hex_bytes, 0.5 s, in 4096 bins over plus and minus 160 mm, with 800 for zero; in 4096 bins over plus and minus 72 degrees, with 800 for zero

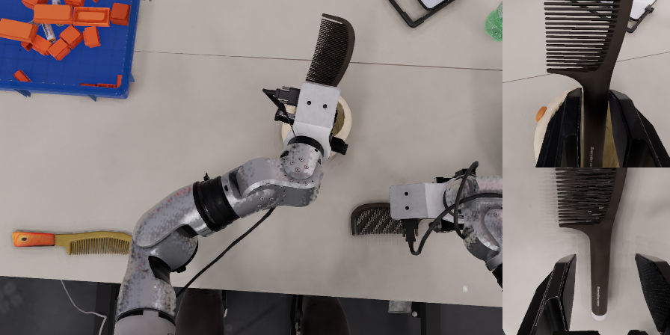R 287 795 93, 1 100 0, 0 0 100, 45. L 106 704 242, 31 54 78, 94 -9 -31, 19. Camera 835, 0 98 20, 100 0 0

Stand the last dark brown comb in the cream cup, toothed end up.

7FF7F58AB801803802FF97607ED862800800800FFF
